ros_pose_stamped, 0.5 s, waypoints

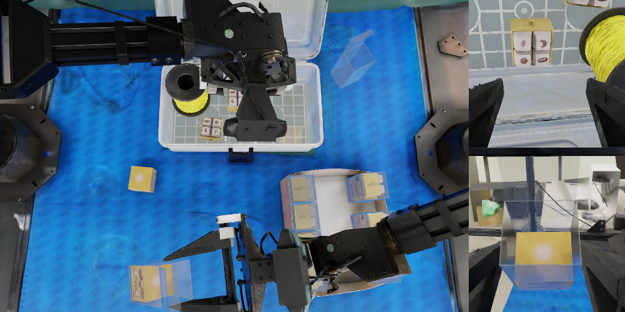R -212 82 226, -13 99 11, 99 13 -1, 50. L 108 2 124, 11 16 -98, -5 99 15, 57. Camera -138 10 678, 20 0 -98, 1 -100 0
right_pose: {position: {x: -0.2119, y: 0.0822, z: 0.2263}, orientation: {x: -0.443, y: -0.497, z: -0.490, w: 0.563}}
right_gripper: {position: 0.0504}
left_pose: {position: {x: 0.1078, y: 0.0020, z: 0.1238}, orientation: {x: -0.023, y: 0.995, z: 0.078, w: 0.057}}
left_gripper: {position: 0.0567}

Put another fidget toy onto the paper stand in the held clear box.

right_pose: {position: {x: -0.2147, y: 0.0819, z: 0.2254}, orientation: {x: -0.439, y: -0.498, z: -0.490, w: 0.565}}
right_gripper: {position: 0.0396}
left_pose: {position: {x: 0.1123, y: 0.0086, z: 0.0271}, orientation: {x: 0.007, y: 0.992, z: 0.097, w: 0.083}}
left_gripper: {position: 0.0564}
